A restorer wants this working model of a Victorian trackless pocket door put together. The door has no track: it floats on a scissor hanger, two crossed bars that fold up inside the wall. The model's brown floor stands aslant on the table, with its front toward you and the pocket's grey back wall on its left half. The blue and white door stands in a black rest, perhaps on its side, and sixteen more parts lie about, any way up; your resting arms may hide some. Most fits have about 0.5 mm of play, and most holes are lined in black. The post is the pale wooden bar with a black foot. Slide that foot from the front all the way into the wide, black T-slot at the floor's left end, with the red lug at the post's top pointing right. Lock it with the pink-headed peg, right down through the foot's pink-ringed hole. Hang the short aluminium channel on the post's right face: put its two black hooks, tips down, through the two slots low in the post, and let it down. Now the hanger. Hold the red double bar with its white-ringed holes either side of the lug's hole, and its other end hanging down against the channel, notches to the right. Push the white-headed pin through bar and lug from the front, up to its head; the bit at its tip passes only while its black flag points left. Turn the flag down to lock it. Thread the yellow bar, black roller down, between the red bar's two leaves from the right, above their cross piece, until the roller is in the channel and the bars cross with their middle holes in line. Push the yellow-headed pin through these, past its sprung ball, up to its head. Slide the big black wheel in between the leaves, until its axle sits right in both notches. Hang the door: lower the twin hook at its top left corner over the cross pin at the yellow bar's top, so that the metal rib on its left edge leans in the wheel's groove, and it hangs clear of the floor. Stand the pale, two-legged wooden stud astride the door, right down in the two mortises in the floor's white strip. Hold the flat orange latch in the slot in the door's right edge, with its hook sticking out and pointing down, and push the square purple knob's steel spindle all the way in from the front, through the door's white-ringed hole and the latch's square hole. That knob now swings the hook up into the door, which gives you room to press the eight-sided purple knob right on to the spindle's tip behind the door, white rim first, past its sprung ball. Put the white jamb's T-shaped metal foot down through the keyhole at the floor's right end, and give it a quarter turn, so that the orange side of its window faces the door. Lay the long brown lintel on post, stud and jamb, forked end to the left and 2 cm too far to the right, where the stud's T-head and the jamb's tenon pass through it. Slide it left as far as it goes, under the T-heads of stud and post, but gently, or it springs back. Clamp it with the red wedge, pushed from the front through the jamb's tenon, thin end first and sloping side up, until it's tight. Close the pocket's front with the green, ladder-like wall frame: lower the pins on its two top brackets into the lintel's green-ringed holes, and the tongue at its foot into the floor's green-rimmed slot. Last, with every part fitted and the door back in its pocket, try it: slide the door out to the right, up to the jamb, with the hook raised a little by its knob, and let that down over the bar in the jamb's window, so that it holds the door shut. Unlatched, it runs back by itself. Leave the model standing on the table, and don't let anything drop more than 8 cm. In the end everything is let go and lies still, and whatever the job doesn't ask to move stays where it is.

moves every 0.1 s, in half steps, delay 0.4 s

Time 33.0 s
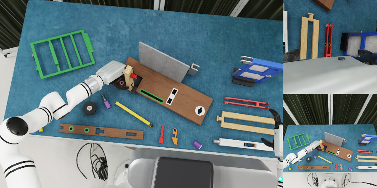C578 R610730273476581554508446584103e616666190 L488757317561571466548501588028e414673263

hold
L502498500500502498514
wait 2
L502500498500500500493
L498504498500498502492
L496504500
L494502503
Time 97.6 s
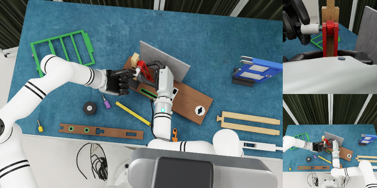C578 R502733325417525549551499586024e561689251 L496723318596502528498600497014e413661264

Re495488507 L500502504497500494492
hold
hold
hold
hold
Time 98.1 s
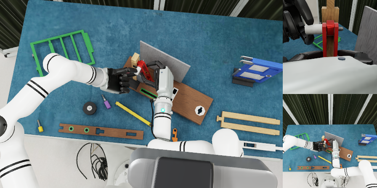C578 R503733325417525549551499586024e561688252 L497723319596501527499600498014e414661265

L500502502495498493492
L500502502490498485492
L500502502488498481492
L500502500488498481492
L500502500488498481492
L500502500488498481492
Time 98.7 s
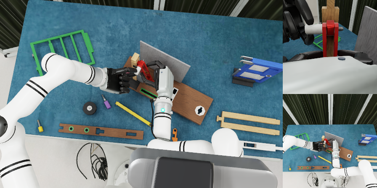C578 R503733325417525549551499586024e561688252 L497723319596497527505600495014e415664265

L500502500488498481492
L500502500488498481492
L500502500493498489514
hold
hold
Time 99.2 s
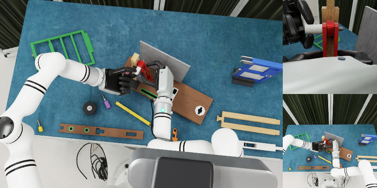C578 R502733325417525549551499586024e561688252 L496723319595484528521597485014e416671264

L502500500500500500493
L502500500500500500493
hold
hold
hold
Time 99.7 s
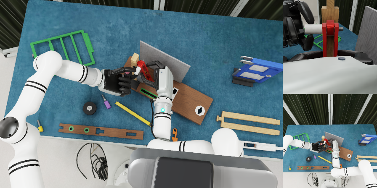C578 R502733325417525549550499586024e561688252 L496723319594480529526595482015e418673264

hold
L500500500500500500510
L498500500500500500510
L496500498500500500511
L496502498500500500511
L496500498508500513507
L498498500515500528500
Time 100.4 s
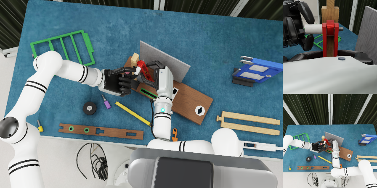C578 R502733325417525549550499586024e561688252 L496723319594480529526595482015e417673264

L496494502522502534500
L495498505522502536500
L496498502522502536500
L498496502522504536500
L498496502522504536500
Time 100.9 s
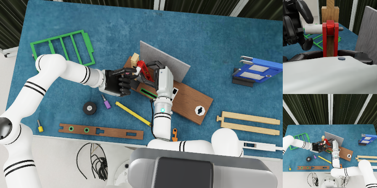C578 R502733325417525549550499586024e561688252 L496724319595493529511599489023e415667264

L498496500522504536500
L500496500522504536500
L500496502522502536500
L500496500520504536500
L498496498521504538500
